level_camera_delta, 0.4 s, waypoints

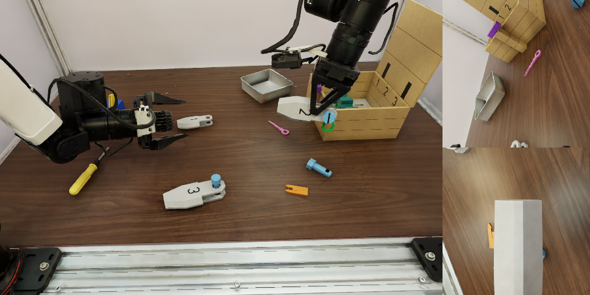R 172 296 448, -29 94 -16, 30 25 92, 23. L -98 342 483, 91 19 37, 5 83 -56, 63. Camera 454, -2 66 75, 100 3 0

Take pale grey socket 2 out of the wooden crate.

R411544501483518505477 L557509485522540512499
